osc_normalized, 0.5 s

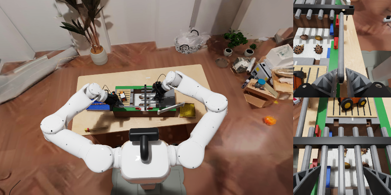R 480 -62 200, 3 57 -82, 100 -6 0, 64. L 411 157 204, -3 -67 -74, -100 3 2, 9. Camera -173 -20 1273, 52 0 -86, -4 -100 -2

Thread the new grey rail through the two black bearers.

[-0.001, -0.003, 0.001, 0.000, 0.001, 0.000, -0.14, 0.038, 0.009, -0.029, 0.022, -0.007, 0.056, 1.00]
